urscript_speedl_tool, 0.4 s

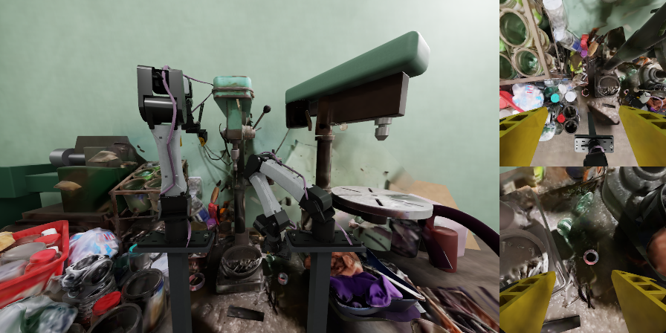R 132 491 640, 21 83 52, 93 1 -38, 76. L -273 -25 691, -2 89 46, 100 1 3, 94. Camera 655, 0 12 99, 100 0 0

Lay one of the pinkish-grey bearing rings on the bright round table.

speedl(in_tool([-0.033, 0.014, 0.101, -0.03, -0.09, 0.07]), a=5) # right
rq_move(49) # right
speedl(in_tool([0.000, 0.000, 0.000, 0.00, 0.00, 0.00]), a=5) # left
rq_move(0) # left
